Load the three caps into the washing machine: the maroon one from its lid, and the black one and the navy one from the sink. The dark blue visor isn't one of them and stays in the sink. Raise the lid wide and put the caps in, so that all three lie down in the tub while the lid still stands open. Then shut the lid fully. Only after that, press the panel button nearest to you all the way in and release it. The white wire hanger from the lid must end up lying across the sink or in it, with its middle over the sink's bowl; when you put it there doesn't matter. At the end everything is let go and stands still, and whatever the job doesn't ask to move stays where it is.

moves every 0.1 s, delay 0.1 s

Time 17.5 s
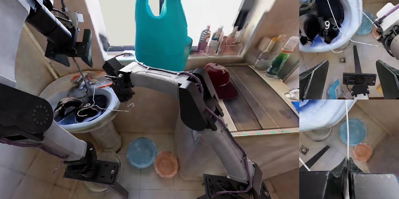C546 R462620362467582547580498559003 L430562356503583555600502491087

R475517518507503502498 L499499500
R474517520507503503498
R476517519507503503498
R482516515506503502498 L499499500
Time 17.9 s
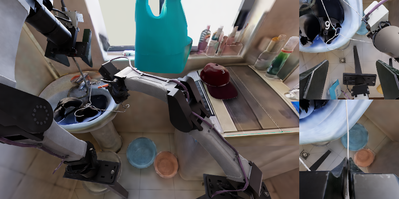C546 R456626366466581548580499560003 L430562356503583555600502492087

R485512513506503502498
R487509512507503502498
R488507511507503502498 L499499499
R489507511507503502498
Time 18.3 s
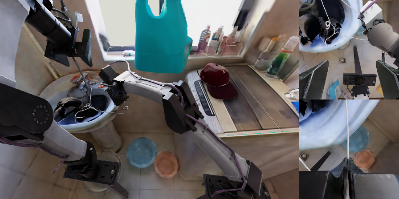C546 R454631368466581548580499560003 L430562356503583555600502492087

R489509511506503502498
R490511511506503501498
R490512511506503501498
R491507510506503501498
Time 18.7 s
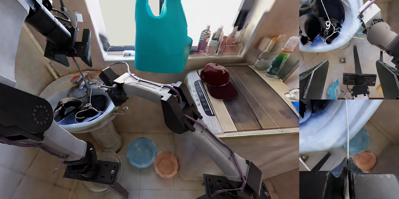C546 R453633368465580548580499560003 L430562356503583555600502492087

R493504509506503501498
R493503508505503501498
R494503508505503501498
R494503508505503501498
R494503508505503501498
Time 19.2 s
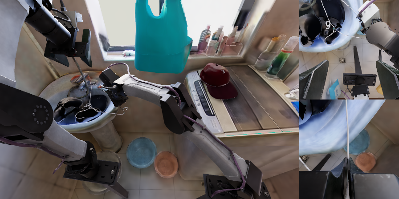C546 R452634369465580549580499560003 L430562356503583556600502492087

R495502507505503501498
R495500505504503501498
R497498504503502501498
R498499503
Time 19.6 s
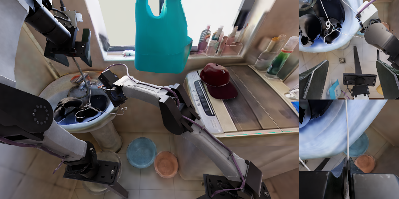C546 R451635370465578552581497559003 L430562356503583556600502492087

hold
hold
hold
hold
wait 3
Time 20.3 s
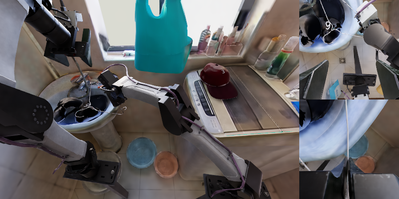C546 R450635371465577553582497558003 L430562356503583556600502492087

hold
hold
hold
R501500499500499499528
R501500499500499499528
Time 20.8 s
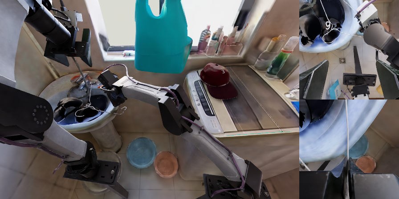C546 R450635371465577554582497557005 L430562356503583556600502492087

R501500499500499499522
hold
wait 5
R501494499
R501488499
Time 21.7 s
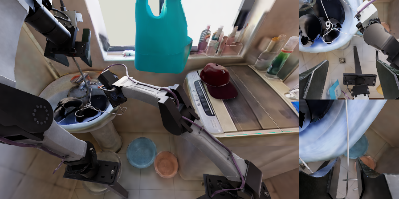C546 R450635371465577554582497557030 L430562356503583556600502492087

R501483499
R503484497
R520482487497501497512
R537481477495502495512
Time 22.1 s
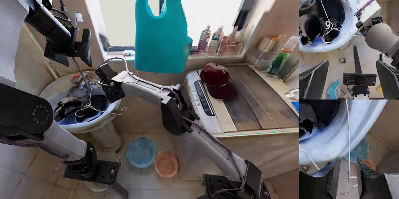C546 R449626372463574556582498557032 L430562356503583555600502492087

R547476481494503495526
R539447497500504502519
R534436509503505506512
R529453508502504505500
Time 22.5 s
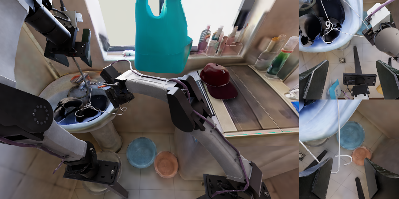C546 R461625366470581551583495556060 L430562356503583555600502492087

R533467504499504502500
R535475499497503500500
R541473497497503500500
R532472494
